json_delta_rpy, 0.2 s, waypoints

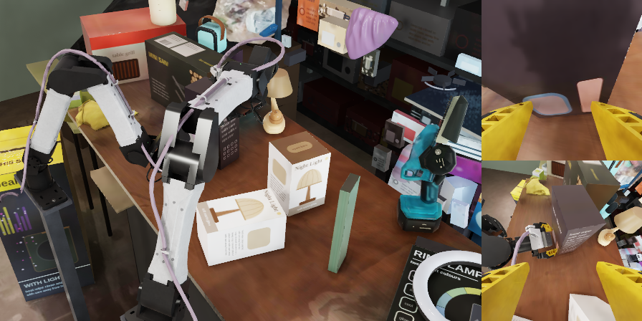R 419 6 241, 17 74 -65, 98 -8 16, 93. L 414 129 59, 91 26 -31, 18 -95 -27, 81. Camera -256 -856 884, 52 62 -59, 77 -64 0

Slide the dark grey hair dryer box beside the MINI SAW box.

{"right": {"grip": 1.00}, "left": {"position": {"x": 2.2, "y": 4.5, "z": -3.5}, "rotation": {"roll": 0.2, "pitch": 0.2, "yaw": 0.4}, "grip": 0.86}}
